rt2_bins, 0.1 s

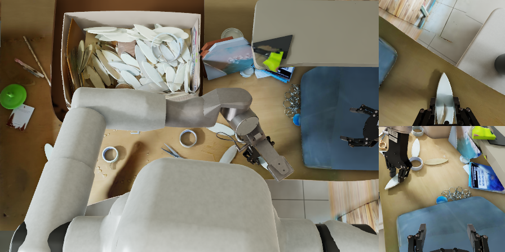R 284 -408 152, 36 61 -71, 93 -33 18, 69. L 218 -204 21, -26 -36 -90, -57 81 -16, 28. Camera 52 6 1021, 25 0 -97, 1 -100 0

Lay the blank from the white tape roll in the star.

0 128 128 128 128 128 128 0 128 128 128 128 128 130 95
